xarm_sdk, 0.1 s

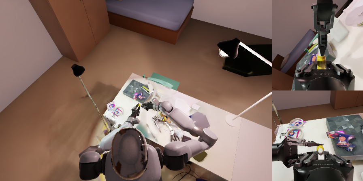R 514 -114 106, 46 58 -67, 74 -67 -7, 15. L 534 -93 80, 85 -44 -31, -50 -46 -74, 24. Camera -102 -25 1352, 53 -4 -84, -10 -99 -2
right.set_servo_cartesian([514.0, -113.5, 106.2, -174.1, -47.7, 43.4])
right.set_gripper_position(126)
left.set_servo_cartesian([533.9, -92.6, 80.1, -112.6, -37.2, -103.1])
left.set_gripper_position(199)

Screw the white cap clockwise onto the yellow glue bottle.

right.set_servo_cartesian([513.2, -113.6, 107.0, -168.7, -47.1, 36.1])
right.set_gripper_position(0)
left.set_servo_cartesian([533.8, -92.4, 78.8, -112.8, -37.3, -103.2])
left.set_gripper_position(0)
